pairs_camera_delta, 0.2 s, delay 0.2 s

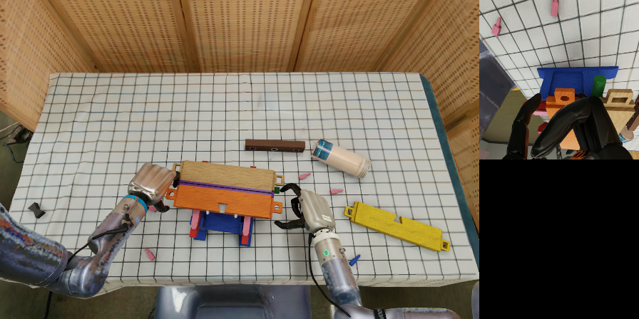R 109 127 735, -89 -1 45, 21 -89 40, 79, tips -28 86 126, -38 150 137, -40 85 90, -52 87 72, -66 87 59. L -179 96 725, 39 52 76, 24 -85 47, 54, tips 19 90 119, 39 134 139, 33 85 81, 45 87 64, 61 89 53. Camera 850, -1 -38 -93

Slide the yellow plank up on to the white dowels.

R: position x=+28 y=+0 z=-13 rotation rx=-0.3 ry=+0.4 rz=+0.0 grip=+6 thumb thumb_x=+0 thumb_y=+0 thumb_z=+0 index index_x=+0 index_y=+0 index_z=+0 | L: position x=-9 y=-10 z=-21 rotation rx=+0.0 ry=-0.3 rz=-0.3 grip=+6 thumb thumb_x=+0 thumb_y=+0 thumb_z=+0 index index_x=+0 index_y=-1 index_z=+0 ring ring_x=+0 ring_y=+0 ring_z=+0
